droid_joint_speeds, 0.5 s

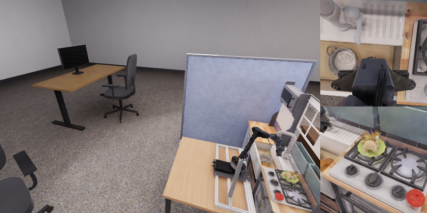R joints 40 19 9 -12 48 42, 309 231 70, 30 4 -95, 9 -100 -1, 3. Camera -249 -997 997, -31 84 -46, 94 34 0

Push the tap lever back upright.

[0.06, 0.27, -0.17, -0.05, -0.10, 0.12, 0.95]
